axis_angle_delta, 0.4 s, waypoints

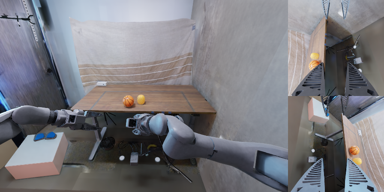R 583 74 198, 72 38 -59, 66 -8 75, 70. L 611 289 198, 60 -54 -59, -66 8 -75, 70. Base. Camera 46 26 648, 90 -1 -44, -1 -100 -1

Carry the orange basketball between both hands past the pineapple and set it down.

right position: 0.0 0.0 0.0; rotation: 0.91 0.22 0.36 0.2; gripper: 7.0
left position: 0.0 0.0 -0.1; rotation: 0.64 -0.77 0.01 0.2; gripper: 7.0
base: 1.9 -0.4 0.3
